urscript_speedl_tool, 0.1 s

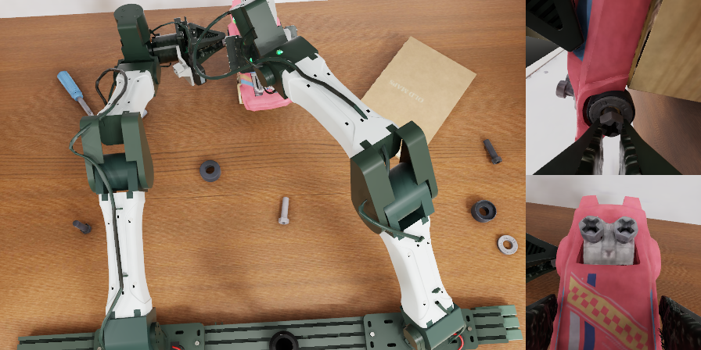R -16 742 541, -12 71 70, 98 -1 18, 88. L -100 789 588, 98 3 21, 1 98 -21, 18. Camera 886, -1 94 33, 100 1 0

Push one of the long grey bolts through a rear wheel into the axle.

speedl(in_tool([0.000, 0.000, 0.000, 0.00, 0.00, 0.00]), a=5) # right
rq_move(54) # right
speedl(in_tool([-0.001, -0.006, -0.005, 0.01, -0.02, -0.01]), a=5) # left
rq_move(162) # left
